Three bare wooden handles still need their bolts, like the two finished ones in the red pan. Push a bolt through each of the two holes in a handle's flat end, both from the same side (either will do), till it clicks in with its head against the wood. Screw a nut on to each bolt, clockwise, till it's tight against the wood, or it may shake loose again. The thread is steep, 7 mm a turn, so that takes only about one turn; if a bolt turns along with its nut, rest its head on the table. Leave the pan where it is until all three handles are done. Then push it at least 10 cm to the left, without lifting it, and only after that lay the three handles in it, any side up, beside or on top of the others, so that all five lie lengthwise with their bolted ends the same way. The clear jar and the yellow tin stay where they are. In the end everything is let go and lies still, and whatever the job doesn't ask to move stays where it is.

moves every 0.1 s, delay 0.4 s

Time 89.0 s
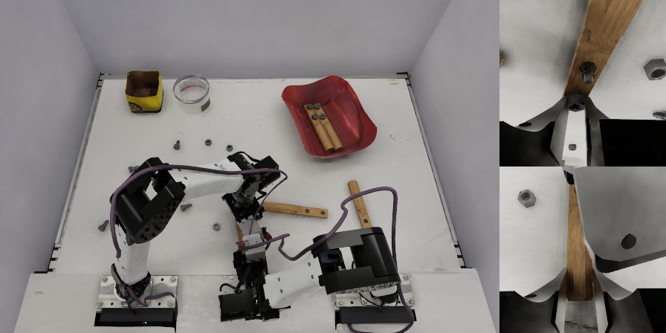C561 R496742316480543588597499523027 L489742349499600499410499456019

R502502500 L497499501
R502501499 L497499501
R502501499 L497499501
R501501499 L497500501
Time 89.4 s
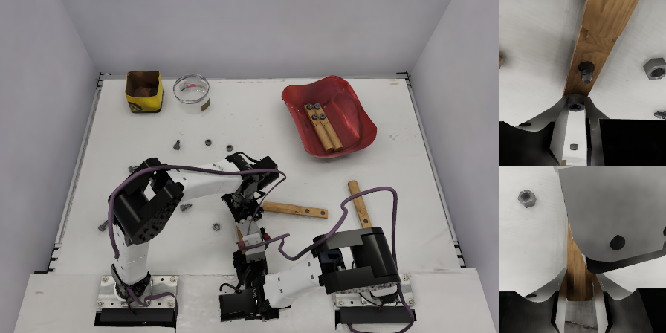C561 R496742316480543588597499523027 L488742349500600499410499456019

R500501499 L498499501
L498500501
L498499501
L498499501
L498499501
L498499501
L498500501
L498499501
L498500500
L498499501
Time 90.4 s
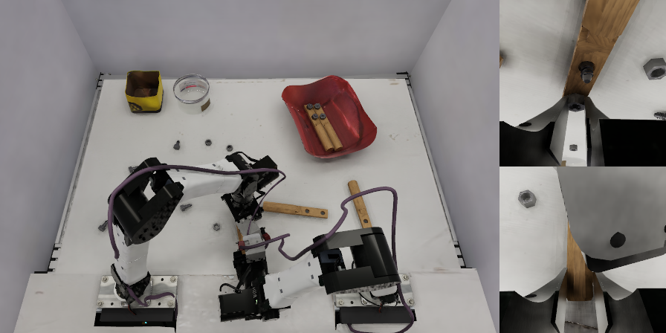C561 R496742316480543588597500523027 L488742349500600498410499456019

L498499501500499501520
L498500501500499501520
L498500500500499501518
L508500497499501497500
L513501494498503496500
L513501494498503496500
L512501495498503496500
L511489495498502496500
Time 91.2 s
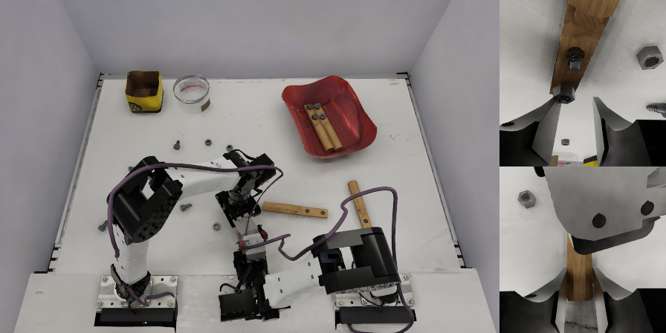C561 R496742316480543588597500522027 L484741351495600500412496453038

L510476496498502496500
L508477498499493496500
L506481501501485497500
L504489500501464498500
L502495500501447499500
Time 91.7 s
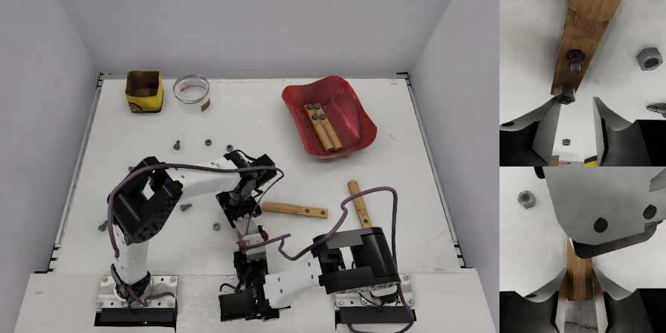C561 R496742316480543588598501522027 L486740350496600499411496454038

L503499500501433499500
L502505499500426499500
L499508498499422500500
L500507498499420500500
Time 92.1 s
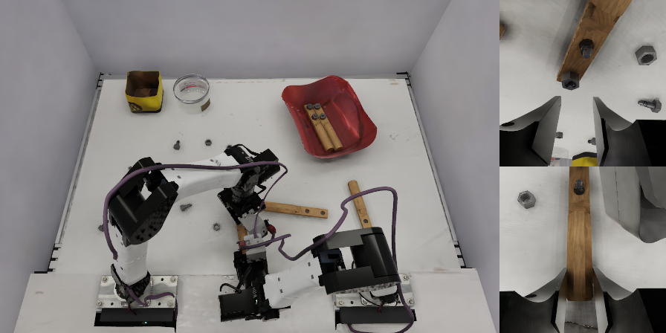C561 R496742316480543588598501522027 L487734350499600500424499435038

L500505501500418500500
L500505501500418500500
L500505500500418500500
L501505500500419500500
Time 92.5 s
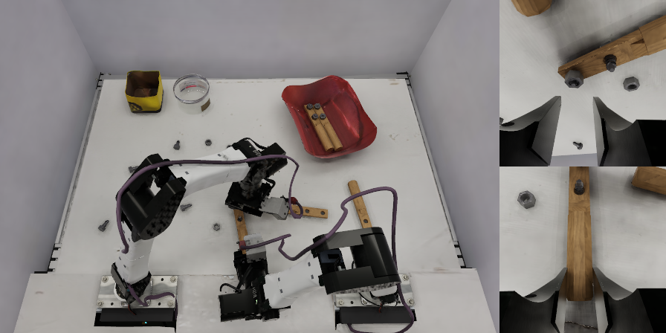C561 R496742316480543588598501522027 L488735350499600500482500402038

L503505502501419500500
L505506503501419499500
L506506504502419500500
L505506504502419500500
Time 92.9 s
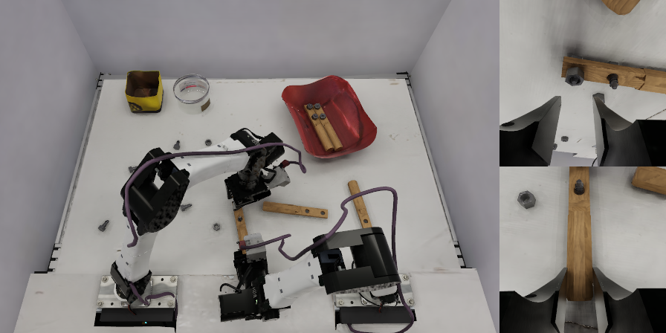C561 R496742316480543588598501522027 L487735349498600499554501416038

L504507504502418500500
L503505505503418499500
L505500509505418499500
L507497512507418498500
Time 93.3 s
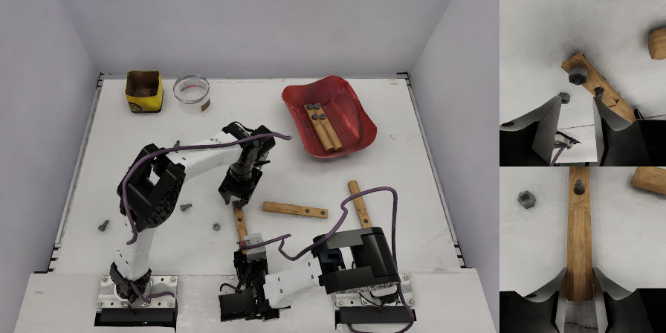C561 R496742316480543588598501522027 L487736349497600498597503475038

L508498514507418498500
L506500513506418499500
L504502513505431499500
L503503513505445499500
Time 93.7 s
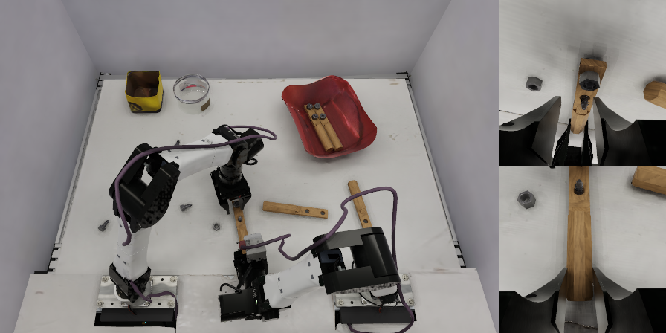C561 R496742316480543588598501522027 L486737347495600495588507548038

L502506512505464499500
L501508510505479498500
L501509509504489498500
L501507508504494498500
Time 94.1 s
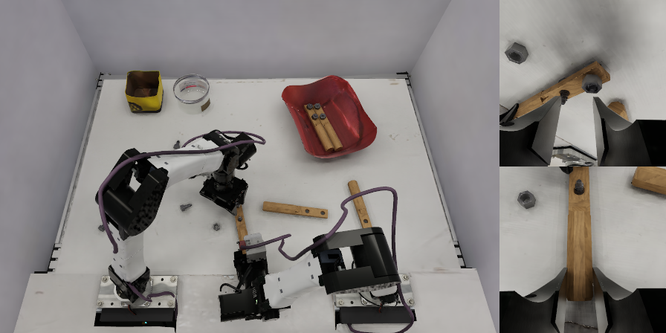C561 R496742316480543588598501522027 L487737347496600495539506592038

L501507508504496499500
L502507508504498500500
L501507508504498500500
L499507507503499500500
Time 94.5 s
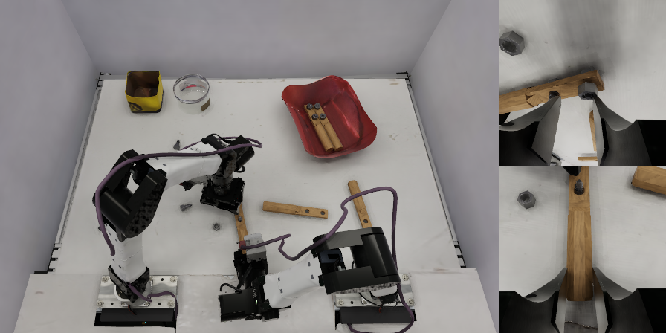C561 R496742316480543588598501522027 L487739348498600495524505597038

L498507507503499501500
L498507506
L498507505
L497507504
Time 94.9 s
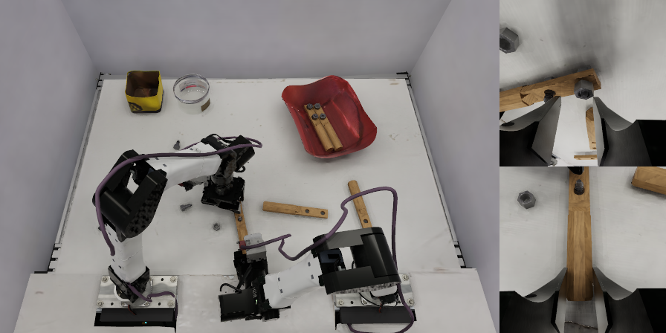C561 R496742316480543588598501522027 L488739349499600497522504598038

L497506503
L498505501
L499503501
L499502500
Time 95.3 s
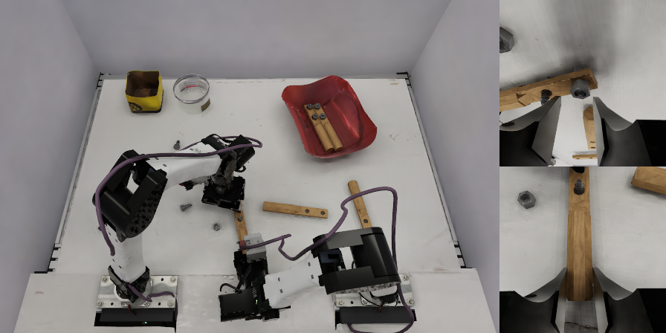C561 R496742316480543588598501522027 L488739350499600498522502598038

hold
hold
hold
L498500500
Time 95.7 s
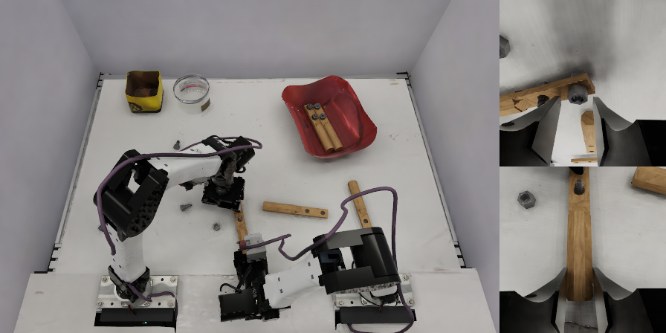C561 R496742316480543588598501522027 L488740350498600499522501598038

L496499500
L496499500
L497499500
L498498501500500499462
L498498502500500499462
L498498501500500499476
L497498497498500500480
L497498497498500500480
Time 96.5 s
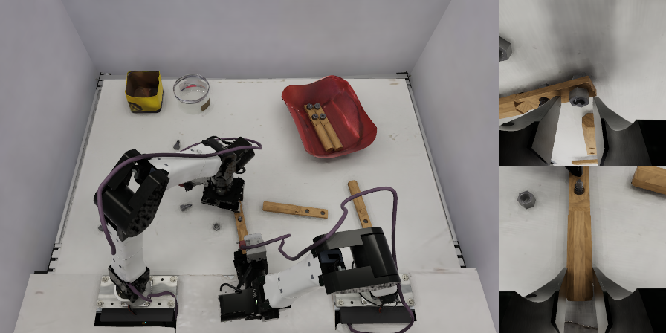C561 R496742316480543588598501522027 L487741350498600499521501598025

L497498497498500500480
L496503496499508500490
L495507495499514500490
L494510495499516501490
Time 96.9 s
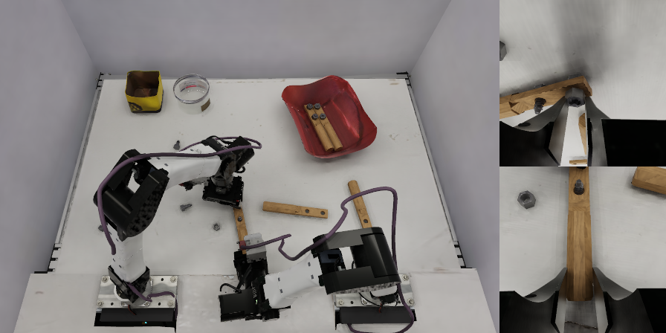C561 R496742316480543588598501522027 L487741351498600500521500598020

L494509495499534501490
L494509495500552502490
L494509495499568503490
L493509496499577504490
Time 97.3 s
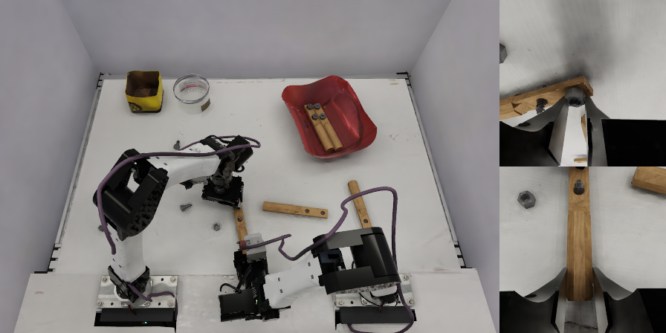C561 R496742316480543588598501522027 L487741351500600500528500596020

L493509496499581505490
L492509495499583504490
L492509496500579504490
L491509497501575505490
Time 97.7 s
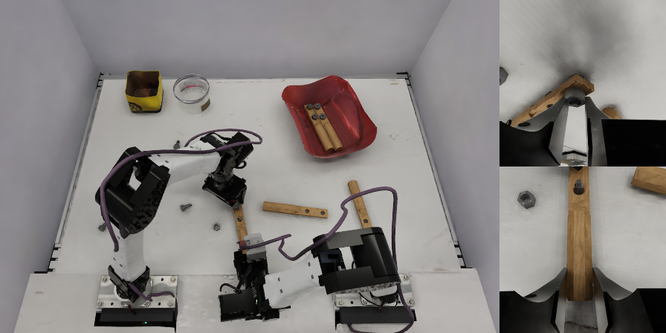C561 R496742316480543588598501522027 L488741351502600501571498571020

L491509497500567505490
L491509497500562506490
L491509497500558506490
L490509497499556506490
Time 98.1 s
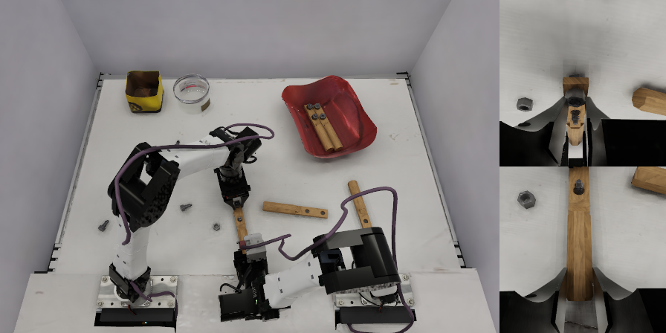C561 R496742316480543588598501522027 L488741351504600501600496508020

L490509497499554506490
L490509497499554506490
L491509497499553506490
L491509497499553506490
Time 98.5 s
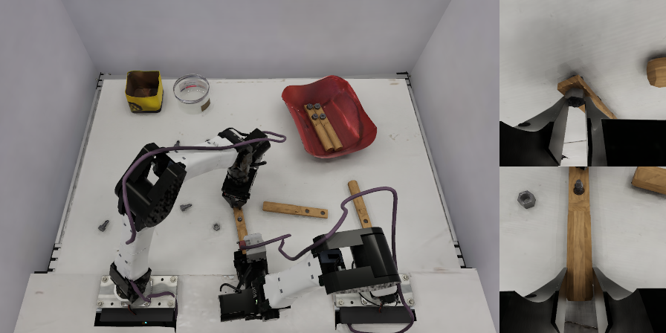C561 R496742316480543588598501522027 L488741351504600502590497456020

L491509497498553506490
L492509497499553506490
L500500500500500500490
L500500500500500500490
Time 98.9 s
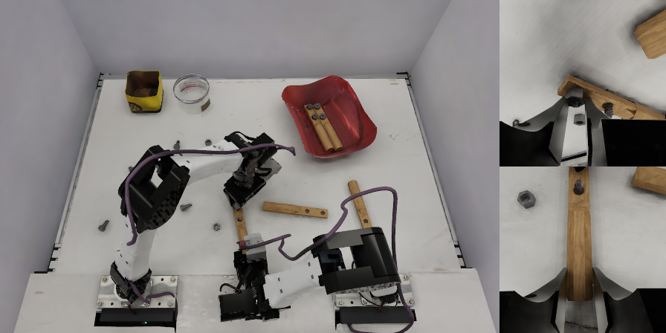C561 R496742316480543588598501522027 L488741351504600502561499420020

L500500499500495500490
hold
hold
L500500499500498500516
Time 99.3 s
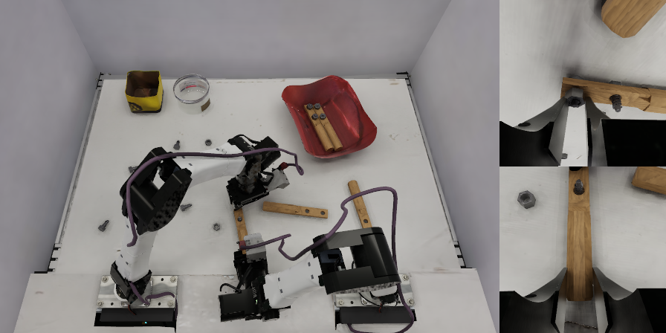C561 R496742316480543588598501522027 L488741351504600501540499409020

L500500499500498500516
L500500500500498500514
L502499502
L504499503
L504499504
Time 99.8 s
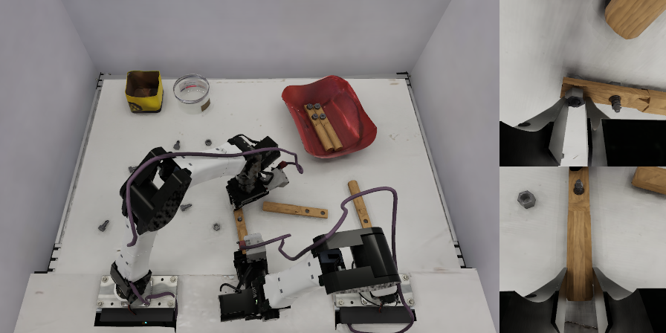C561 R496742316480543588598501522027 L488742350504600500541499409033

L504499504
L504486504
L504474504
L504462504502500499508
